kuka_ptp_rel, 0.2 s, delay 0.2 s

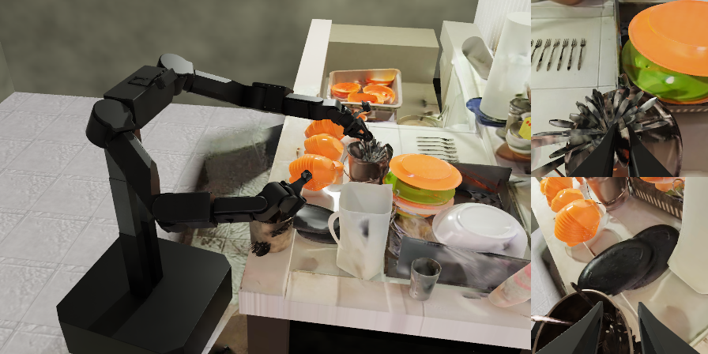R joints -63 26 47 -53 -83 42 68, 597 -114 183, 16 76 -63, 85 -43 -30, 36. L joints 63 -32 -48 53 55 18 -42, 719 378 176, 80 11 -59, 14 -99 1, 11. Camera 965 -1397 1189, -29 77 -56, 94 35 0

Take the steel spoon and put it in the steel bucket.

R: PTP_REL {A1 0.93, A2 -0.07, A3 0.43, A4 -0.29, A5 1.12, A6 0.13, A7 -1.60}
R: GRIP(35.9)
L: PTP_REL {A1 -1.09, A2 0.71, A3 0.01, A4 -2.24, A5 0.09, A6 -1.08, A7 2.29}
L: GRIP(0.0)
